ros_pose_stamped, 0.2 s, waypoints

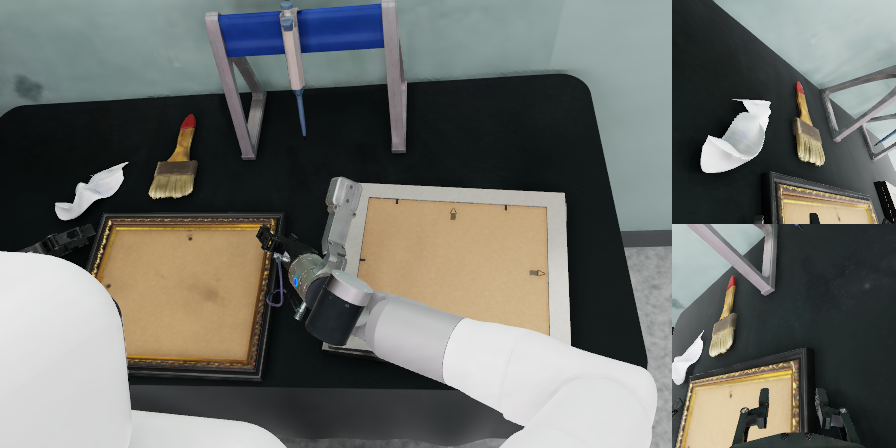R 469 46 45, 69 52 -51, 4 -73 -69, 45. L 464 401 42, 70 -55 -46, -4 -67 74, 45. Camera 11 -208 875, 50 17 -85, 9 -99 -14
right_pose: {position: {x: 0.4686, y: 0.0455, z: 0.0452}, orientation: {x: -0.859, y: 0.121, z: -0.352, w: 0.350}}
right_gripper: {position: 0.0453}
left_pose: {position: {x: 0.4643, y: 0.4006, z: 0.0423}, orientation: {x: 0.843, y: 0.138, z: 0.350, w: 0.384}}
left_gripper: {position: 0.0452}

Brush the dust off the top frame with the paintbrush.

right_pose: {position: {x: 0.4681, y: 0.0451, z: 0.0478}, orientation: {x: -0.861, y: 0.097, z: -0.356, w: 0.352}}
right_gripper: {position: 0.0689}
left_pose: {position: {x: 0.4665, y: 0.4012, z: 0.0540}, orientation: {x: 0.852, y: 0.133, z: 0.349, w: 0.366}}
left_gripper: {position: 0.0694}
